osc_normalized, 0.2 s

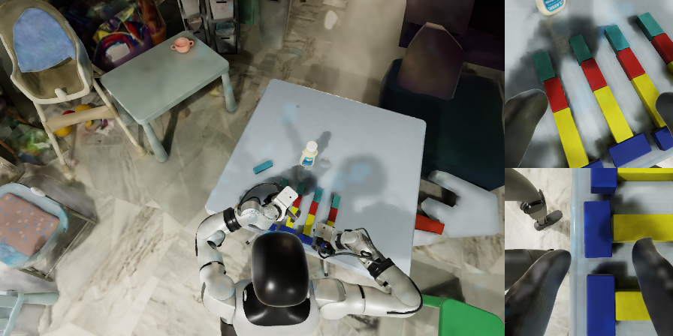R 185 -178 51, 23 53 -82, 91 -41 -1, 54. L 297 -81 134, 49 -54 -68, -75 -67 -1, 77. Camera -37 54 1019, 47 -1 -88, -3 -100 0

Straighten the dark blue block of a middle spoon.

[0.003, -0.013, 0.051, -0.005, -0.004, 0.007, -0.42, 0.000, 0.000, 0.000, 0.000, 0.000, 0.000, -1.00]
